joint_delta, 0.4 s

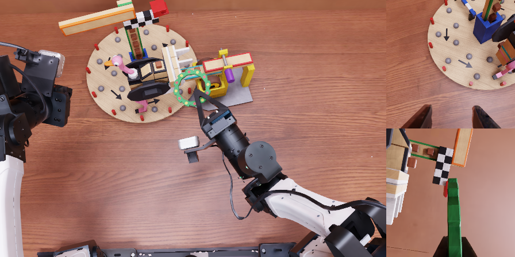R joints 38 85 26 68 4 -107, 335 -8 262, 83 55 14, -27 16 95, 6. L joints 11 74 76 -52 14 22, 342 278 284, 65 -12 -75, -24 -97 -6, 30. Camera 48 24 895, 32 -2 -95, -3 -100 1

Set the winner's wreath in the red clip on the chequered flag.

R451521606390517549494 L577554410605545523501
